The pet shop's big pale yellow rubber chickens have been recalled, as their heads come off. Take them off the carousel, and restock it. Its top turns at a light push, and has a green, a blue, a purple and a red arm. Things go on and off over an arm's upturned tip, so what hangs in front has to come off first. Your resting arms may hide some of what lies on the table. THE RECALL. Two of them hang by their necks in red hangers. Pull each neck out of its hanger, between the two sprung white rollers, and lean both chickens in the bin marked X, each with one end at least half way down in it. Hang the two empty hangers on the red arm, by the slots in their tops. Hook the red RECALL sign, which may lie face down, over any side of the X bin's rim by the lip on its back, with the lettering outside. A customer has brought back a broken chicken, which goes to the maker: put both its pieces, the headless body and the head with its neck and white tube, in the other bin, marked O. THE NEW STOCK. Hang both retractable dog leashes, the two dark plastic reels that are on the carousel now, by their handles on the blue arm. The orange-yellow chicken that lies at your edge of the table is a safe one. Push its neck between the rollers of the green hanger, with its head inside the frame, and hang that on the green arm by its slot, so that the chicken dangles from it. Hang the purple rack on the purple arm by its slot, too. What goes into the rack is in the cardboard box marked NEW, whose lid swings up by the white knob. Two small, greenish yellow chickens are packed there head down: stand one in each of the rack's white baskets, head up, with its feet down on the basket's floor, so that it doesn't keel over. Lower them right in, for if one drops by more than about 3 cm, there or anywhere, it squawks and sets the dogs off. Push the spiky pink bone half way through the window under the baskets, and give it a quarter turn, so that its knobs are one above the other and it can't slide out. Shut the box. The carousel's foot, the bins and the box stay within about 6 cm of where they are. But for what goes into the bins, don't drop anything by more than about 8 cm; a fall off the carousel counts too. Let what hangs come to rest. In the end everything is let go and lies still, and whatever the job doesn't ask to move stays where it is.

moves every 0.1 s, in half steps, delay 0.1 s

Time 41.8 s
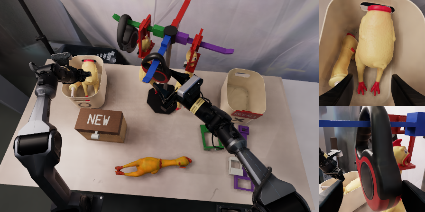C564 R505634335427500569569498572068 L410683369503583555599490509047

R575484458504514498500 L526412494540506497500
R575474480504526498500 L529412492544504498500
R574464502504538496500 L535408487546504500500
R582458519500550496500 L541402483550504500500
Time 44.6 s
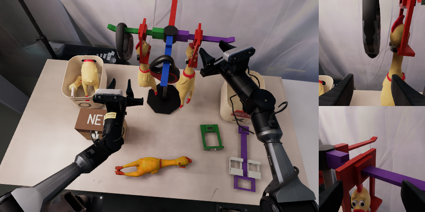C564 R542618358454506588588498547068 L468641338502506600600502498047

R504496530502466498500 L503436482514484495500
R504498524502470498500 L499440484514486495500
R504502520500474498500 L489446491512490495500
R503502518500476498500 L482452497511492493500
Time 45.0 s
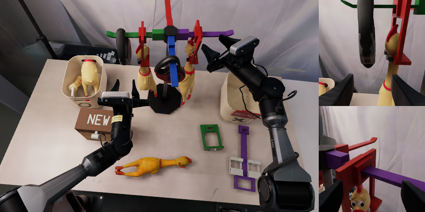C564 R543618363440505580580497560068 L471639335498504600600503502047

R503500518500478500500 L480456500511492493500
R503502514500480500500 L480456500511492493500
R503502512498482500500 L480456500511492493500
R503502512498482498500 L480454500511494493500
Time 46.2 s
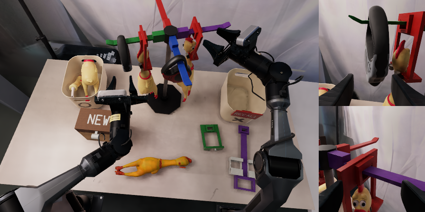C564 R543618368428505569569497572068 L469633335495500600600500505047

hold
hold
hold
hold
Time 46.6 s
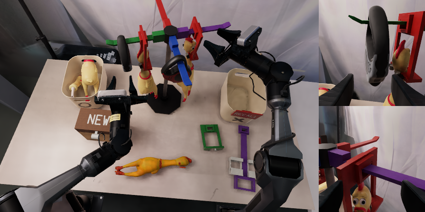C564 R544618368427506569569497573068 L469633335495500600600500505047

hold
R512500481 L503502516500500500511
R527500460 L507502534500498500511
R537500443494508496500 L510502549500498500506
R539494433489514493500 L517508557500498502500
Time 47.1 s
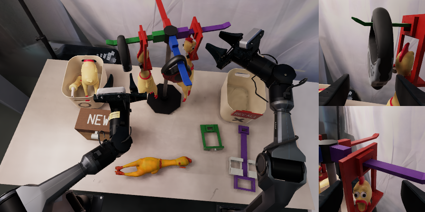C564 R547619364428508569569499572068 L468633339492499600600499508058

R531494439483522489500 L517508557
R526502450479526486500 L515506557
R523508462477532486500 L511506555
R524514470477538488500 L509506555
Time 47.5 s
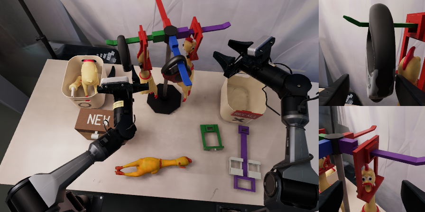C564 R552618354437520575577500564068 L469633348490499600600500510058

R520514472479540490500 L508506554
R516512473483540491500 L508506552
R518510468489542493500 L511506535
R519508466493544493500 L512506519
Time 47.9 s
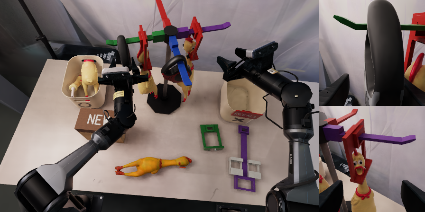C564 R555620349456533584589501546068 L468633356490499600600500510058

R521508464500546494500 L511506509
R523506462506546496500 L510506505
R527504456514542497500 L510508505
R528502452522538496500 L510508505
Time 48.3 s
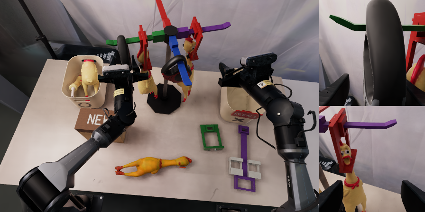C564 R559623342480535591597498522068 L468633356491499600600500509058

R530500443532530497500 L508506503
R529498439540522501500 L506502502
R526498430544508502500
R518498426546496502500
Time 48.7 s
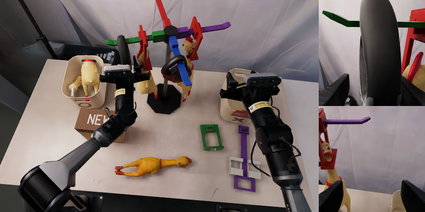C564 R565625332496521598600495505068 L469634357492500600600500508058

R507496437538492501500
R510496445532490503500
R510496451526490504500
R508498455522490504500
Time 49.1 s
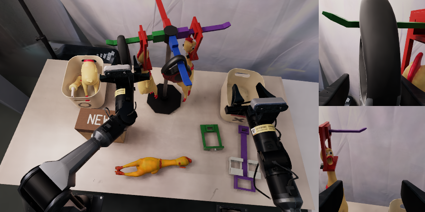C564 R569626323493503600600496507068 L469634357492500600600500508058

R501498464516490501500
R500498470512490501500
R498498474508490501500
R496500474504488502500
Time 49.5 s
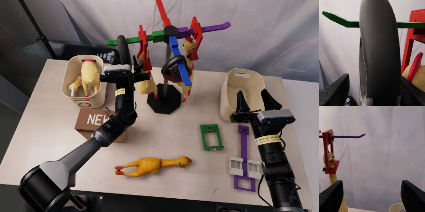C564 R571626319491497600600497509068 L469634357492500600600500508058

R496502476504488500500
R494504476502488500500
R494506476502490500500
R492504481502490502500
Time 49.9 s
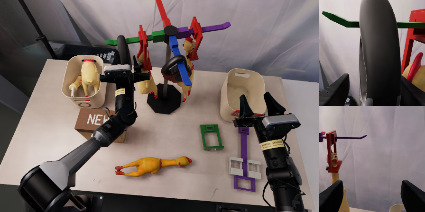C564 R572626316487496599599497513068 L469634357492500600600500508058

R491504485502492502500
R489504491502494500500
R489502493
R492502495
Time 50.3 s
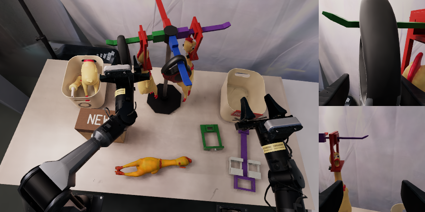C564 R572626315486495599599497514068 L469634357492500600600500508058

R492502495
R492502495
R496502496
hold
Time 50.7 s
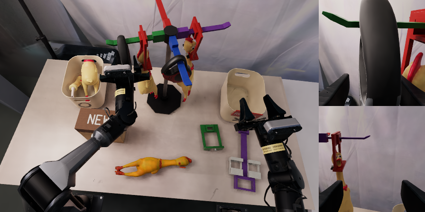C564 R571626314484495599599498516068 L469634357492500600600500508058

hold
hold
hold
hold
L500500500500500500460
